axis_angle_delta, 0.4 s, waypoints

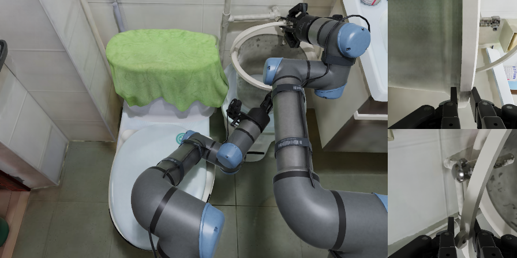R 893 -326 813, 78 32 -53, -57 4 -82, 20. L 722 -322 662, 82 -58 0, -1 0 100, 17. Camera 113 -49 1523, 47 1 -88, 2 -100 0

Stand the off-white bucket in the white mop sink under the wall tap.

right position: -0.1 -0.1 0.9; rotation: 0.04 -1.00 -0.01 0.9; gripper: 0.0
left position: 0.0 0.1 0.0; gripper: 4.0
